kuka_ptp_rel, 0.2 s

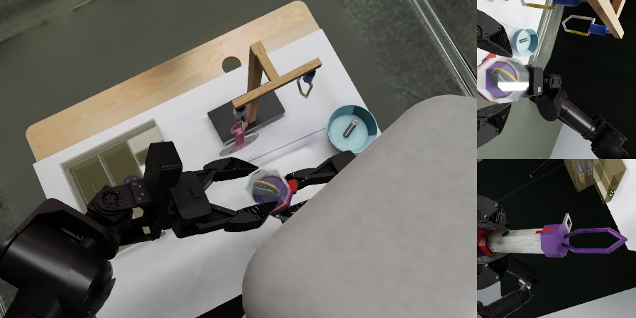R joints 0 -45 63 -80 127 41 -56, 176 -31 251, 8 99 14, -93 2 38, 30. L joints -5 56 -35 -133 42 38 -42, 209 -9 332, -18 -89 -42, -93 1 37, 63. Camera 157 65 1023, 16 -8 -98, -44 -90 0

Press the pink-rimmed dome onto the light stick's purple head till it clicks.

R: GRIP(0.0)
L: PTP_REL {A1 0.18, A2 -0.16, A3 -0.37, A4 0.30, A5 -0.46, A6 -0.38, A7 0.01}
L: GRIP(21.2)
